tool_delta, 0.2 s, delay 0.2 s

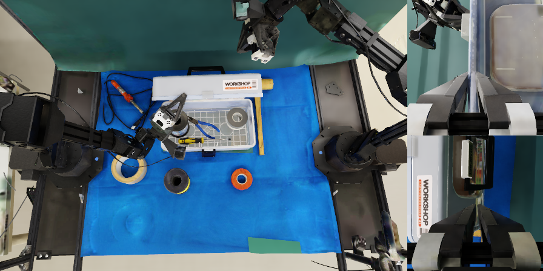R 95 592 409, -49 87 -5, -7 2 100, 0. L -62 651 295, 67 -33 66, 0 89 45, 3. Camera 890, -1 96 27, 100 1 0

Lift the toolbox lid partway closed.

R500500500 L507501496500503501497
